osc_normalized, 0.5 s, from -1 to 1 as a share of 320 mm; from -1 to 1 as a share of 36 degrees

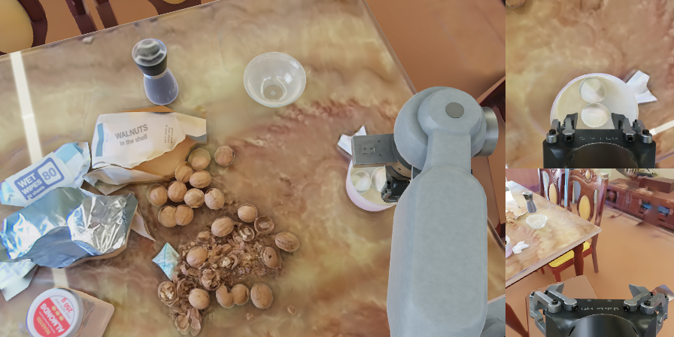R 300 -462 294, 74 31 -60, 39 -92 1, 102. L 465 83 34, 8 -18 -98, 76 -62 17, 55. Camera 421 448 757, 28 -25 -93, -65 -76 1

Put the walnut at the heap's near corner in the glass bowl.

[0.000, 0.000, 0.000, 0.000, 0.000, 0.000, -1.00, -0.006, 0.053, 0.216, 0.006, 0.000, -0.003, -0.09]
